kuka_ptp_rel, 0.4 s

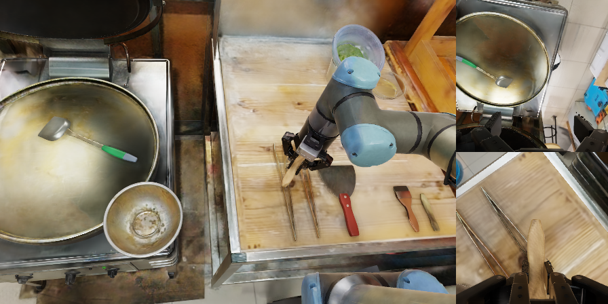R joints 78 -98 132 -118 -86 34, 354 -328 160, -10 11 -99, 72 70 0, 20. L joints 73 -127 112 -105 -82 -14, 376 476 493, 50 1 -87, -1 100 0, 87. Camera 79 1 830, 45 -21 -87, -23 -97 12

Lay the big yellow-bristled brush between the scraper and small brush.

R: PTP_REL {A1 -18.47, A2 -8.81, A3 5.89, A4 3.55, A5 -4.32, A6 -32.63}
R: GRIP(0.0)
L: GRIP(87.6)
